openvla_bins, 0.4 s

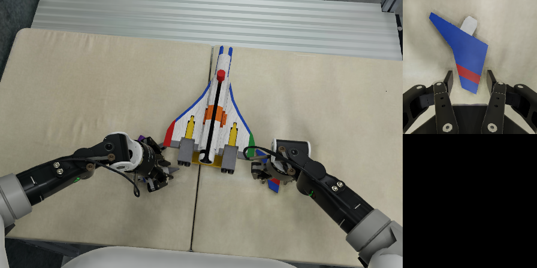R 189 120 981, 1 40 92, 100 6 -3, 53. L -89 95 977, 41 29 86, -20 -90 39, 35. Camera 962, 0 -40 -92

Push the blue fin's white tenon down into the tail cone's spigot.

128 128 128 127 127 128 33 122 120 111 127 123 128 105
